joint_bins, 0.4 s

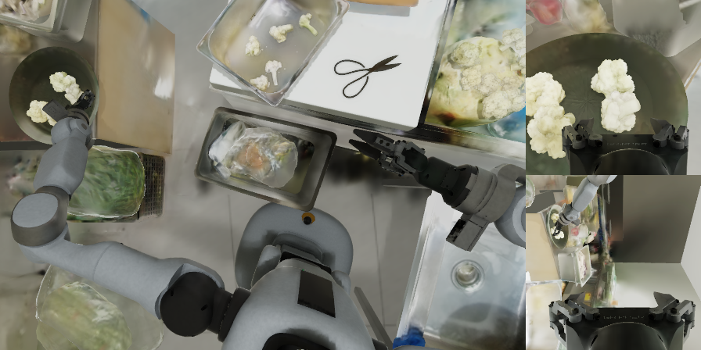R joints -119 -30 95 118 18 30 -4, 383 46 443, 12 99 -9, 0 9 100, 101. L joints 145 -2 -54 -58 -131 3 -9, 307 929 -88, 38 60 -71, 83 -56 -2, 86. Camera 285 103 1019, -2 11 -99, 33 -94 -11

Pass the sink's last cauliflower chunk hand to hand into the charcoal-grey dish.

128 128 128 128 128 128 128 255 129 73 48 77 194 165 86 218
